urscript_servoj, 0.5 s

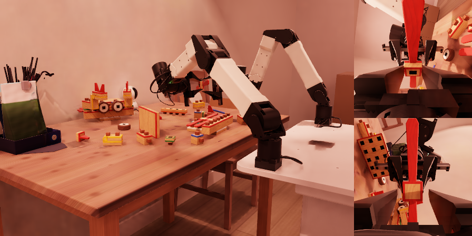R joints 8 121 50 76 -57 107, 436 -102 166, 44 90 6, 19 -15 97, 49. L joints -23 145 117 -8 82 -66, 444 -76 168, -29 -95 -9, -19 15 -97, 31. Camera -296 1139 334, 56 -80 -21, -82 -58 0
servoj([0.1331, 2.1055, 0.8809, 1.3230, -0.9864, 1.8661]) # right
rq_move(112) # right
servoj([-0.4034, 2.5223, 2.0430, -0.1472, 1.4267, -1.1512]) # left
rq_move(165) # left

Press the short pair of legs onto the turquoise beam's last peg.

servoj([0.1361, 2.1055, 0.8790, 1.3220, -0.9784, 1.8655]) # right
rq_move(200) # right
rq_move(192) # left
